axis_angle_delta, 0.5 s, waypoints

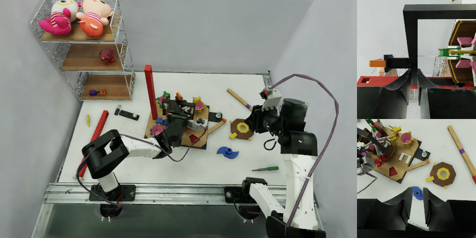R 232 -267 295, 77 30 -56, 31 -95 -8, 20. L 349 36 225, 99 -17 0, 0 0 -100, 12. Camera -160 31 953, 51 -2 -86, 1 -100 3

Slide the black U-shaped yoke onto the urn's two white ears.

right position: 0.0 0.0 0.0; rotation: 0.28 -0.66 0.70 0.1; gripper: 2.0
left position: 0.8 -0.1 0.0; rotation: -0.57 -0.50 0.65 0.2; gripper: 0.0
